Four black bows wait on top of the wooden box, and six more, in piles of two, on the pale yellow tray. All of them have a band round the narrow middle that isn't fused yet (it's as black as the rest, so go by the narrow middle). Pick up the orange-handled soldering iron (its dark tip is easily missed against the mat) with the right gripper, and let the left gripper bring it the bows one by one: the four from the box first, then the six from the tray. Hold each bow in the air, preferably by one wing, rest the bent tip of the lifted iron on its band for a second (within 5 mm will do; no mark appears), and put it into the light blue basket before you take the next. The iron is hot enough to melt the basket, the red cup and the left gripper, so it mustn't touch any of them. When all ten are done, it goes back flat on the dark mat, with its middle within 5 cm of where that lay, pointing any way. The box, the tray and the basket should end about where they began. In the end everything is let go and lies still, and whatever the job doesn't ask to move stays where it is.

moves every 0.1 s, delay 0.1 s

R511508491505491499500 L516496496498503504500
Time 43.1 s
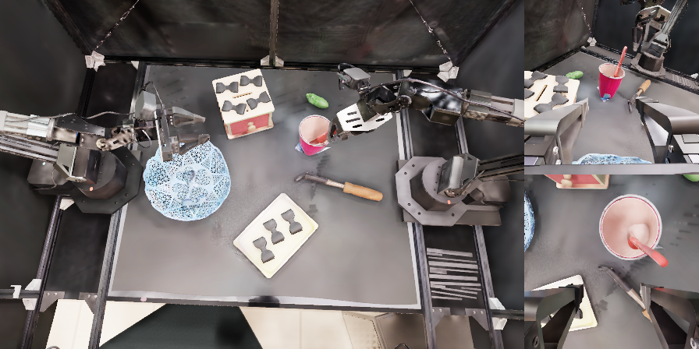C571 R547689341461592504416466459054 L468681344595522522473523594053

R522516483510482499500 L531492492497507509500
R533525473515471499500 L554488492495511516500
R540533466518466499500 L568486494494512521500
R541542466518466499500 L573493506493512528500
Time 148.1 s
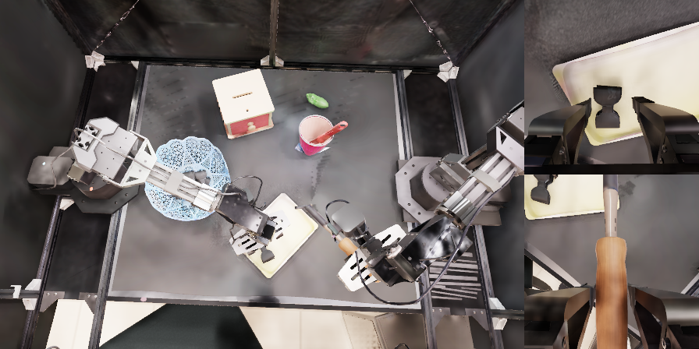C571 R552687268496599514422505438029 L500731283503600499412502452045

L493514502501500504500
L493513502501500503500
L495510502
L497507501
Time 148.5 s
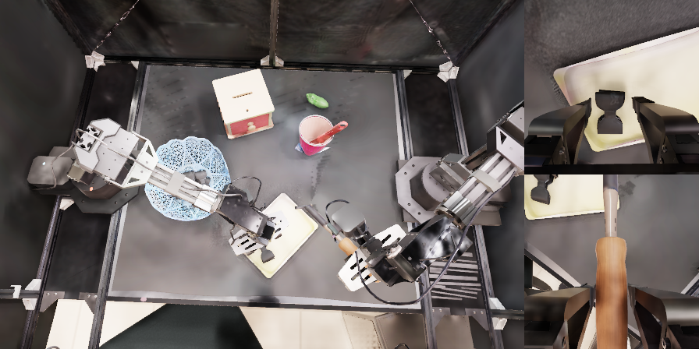C571 R552687268496599514422505438029 L499733283501600500412501452045

L498504500501500501470
L499501500500500501470
L499500500500500500482
L500500500500500500485
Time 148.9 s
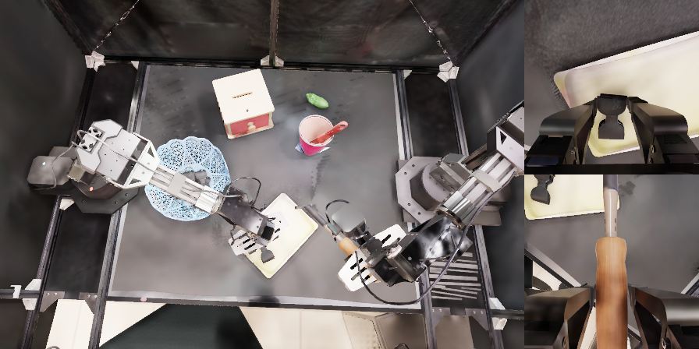C571 R552687268496599514422505438029 L498734283500600500412500452032

L500500500500500500485
L501499500500500500485
L501499500
hold
L501487500
L501474500
L504453505500501499490
L507436509499502497490
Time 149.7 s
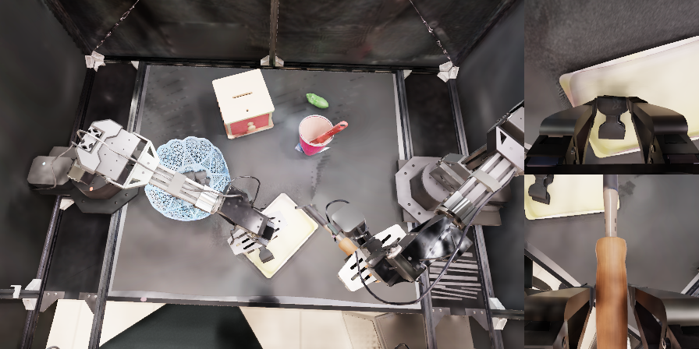C571 R552687268496599514422505438029 L497730284497600501412498452032

L513439528499503497490
L517449545499504497490
L521466561499504497490
L522477566499504497490
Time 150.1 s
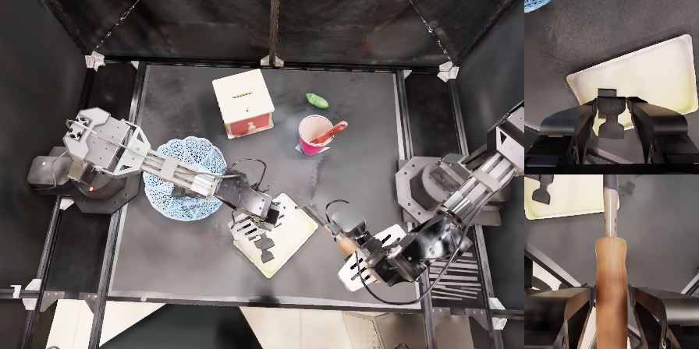C571 R552687268496599514422505438029 L501716295497600501409497458032

R487505504 L518483554499504497490
R473510506 L514485542500503496490
R468514512 L510488524500502497490
R469515517 L507488510500501497490
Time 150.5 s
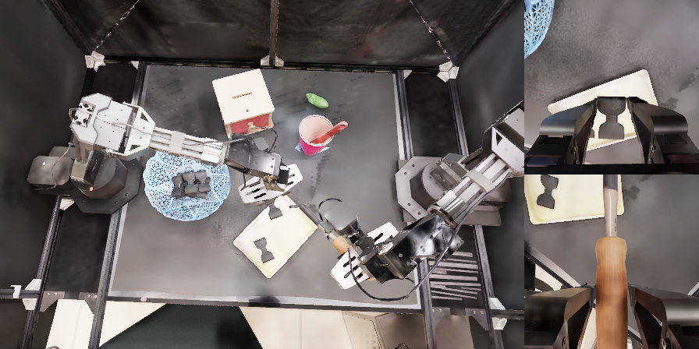C571 R546689270495599513422505438029 L505714310497600500408498462032

R479515513 L505490504
R487516508 L505491504
R495514502 L504491504
R500513501 L504491504
